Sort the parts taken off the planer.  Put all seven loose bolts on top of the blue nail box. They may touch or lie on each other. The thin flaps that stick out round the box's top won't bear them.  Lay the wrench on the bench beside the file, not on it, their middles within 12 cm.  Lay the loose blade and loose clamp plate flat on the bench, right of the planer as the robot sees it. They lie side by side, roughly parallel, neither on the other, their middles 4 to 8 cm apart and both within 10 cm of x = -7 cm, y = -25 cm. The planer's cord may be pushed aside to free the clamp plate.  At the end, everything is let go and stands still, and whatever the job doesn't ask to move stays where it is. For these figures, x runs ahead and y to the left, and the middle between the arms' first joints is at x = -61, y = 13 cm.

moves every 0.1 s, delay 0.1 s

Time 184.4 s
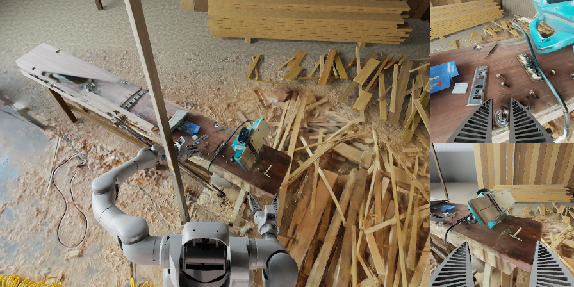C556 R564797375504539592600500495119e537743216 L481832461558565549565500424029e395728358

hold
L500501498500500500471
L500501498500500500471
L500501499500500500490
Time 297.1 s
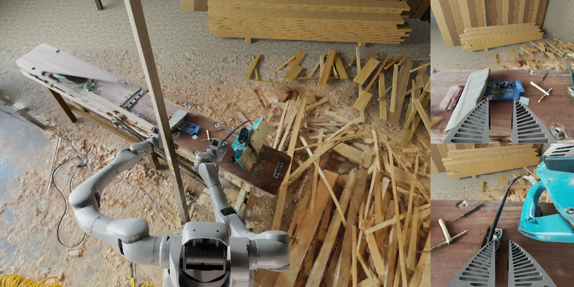C556 R519829465537565567588499453025e512768327 L447806476541552575588500452041e380723343

R489497505501499501510
R489498505500499501506
R492498504500499501510
R494497503501500500510
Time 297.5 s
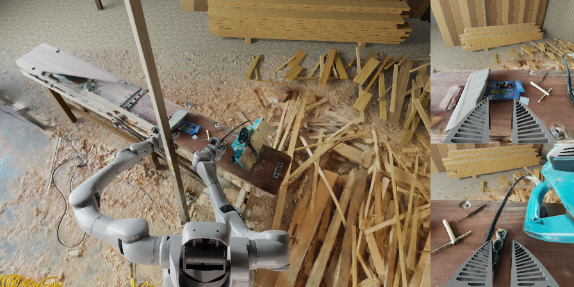C556 R517829466536565567588499453037e512766329 L447806476541552575588500452041e380723343

R496500502501500500506
R497503503
R497502503
R498504503
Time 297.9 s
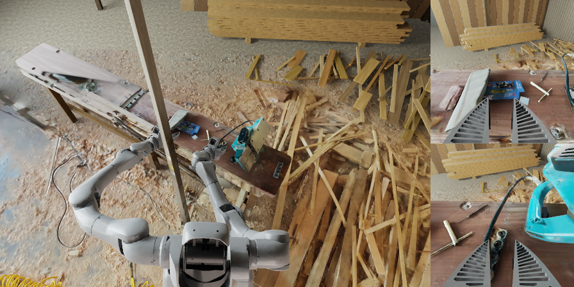C556 R517829467537564567588499452042e512766330 L447806476541552575588500452041e380723343

R498506502e506503504
R499505501e506503503
R500505500
R499505499499499500460
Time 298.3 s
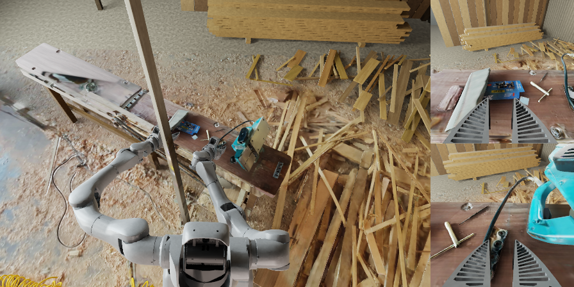C556 R517829468537564568588500452033e513766330 L447806476541552575588500452041e380723343

R499505499499499500460
R500505498499499500477
R500504498
R499504498
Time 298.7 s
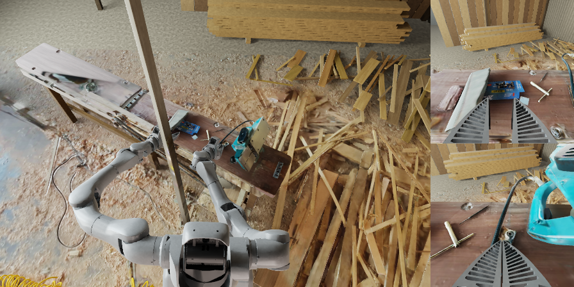C556 R517830468536564568588500453000e514767330 L447806476541552575588500452041e380723343

R498504498
R498504498
R498504498
R498504498
R498504498
R498504498
R498504498
R498504498
R498504498
R499500498
R499496497501500500500
R499497498
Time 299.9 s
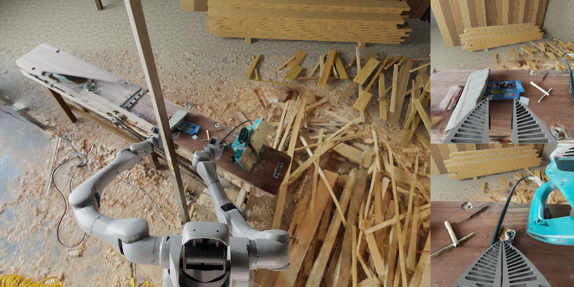C556 R517829467536564568588500453000e514767330 L447806476541552575588500452041e380723343

hold
R500499500500500499514
R499499500500500499514
R498497500501500499526
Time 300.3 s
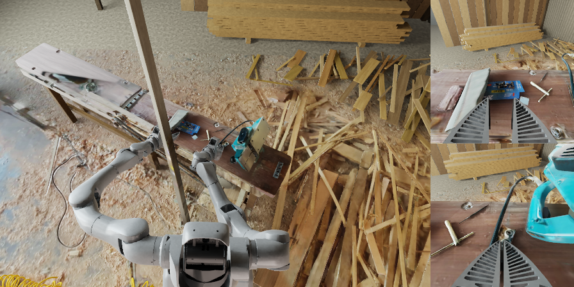C556 R517829467537563568588500453015e513767329 L447806476541552575588500452041e380723343

R497496500501499500517
R497497500501500500522
R497499499501500499516
R497498499501500499522
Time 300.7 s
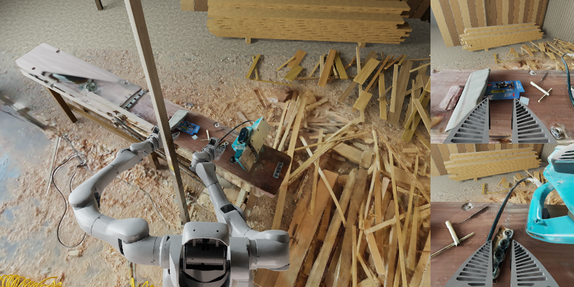C556 R516829466537563568588499453039e513767329 L447806476541552575588500452041e380723343

R497498500501500500516
R497499500501500500509
R498499500
R498499500
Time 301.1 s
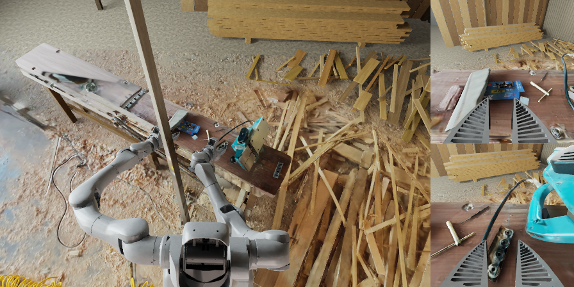C556 R516828466538562569588499453054e513767328 L447806476541552575588500452041e380723343

R498499500
R498498501
R498498501
R498498501
R498498501
R498498501
R498498501
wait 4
R500500503
R501501506500499501500
R502502506
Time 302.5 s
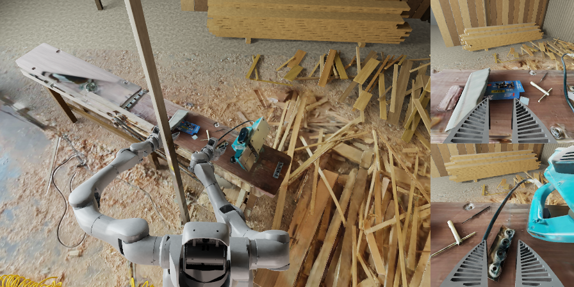C556 R515828467537562570589500453054e513767329 L447806476541552575588500452041e380723343

R505506504
R504508502
R503507502
R503504501
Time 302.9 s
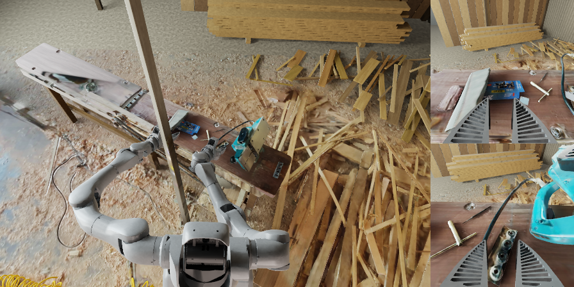C556 R515830468536562570589500454054e513767330 L447806476541552575588500452041e380723343

R503502500
R504501497
R505502494
R505505489
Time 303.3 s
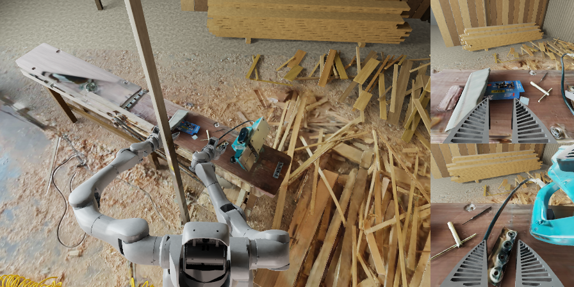C556 R516829468536562570589501454054e514768329 L447806476541552575588500452041e380723343

R505505487
R505505486
R506505486
R505506490
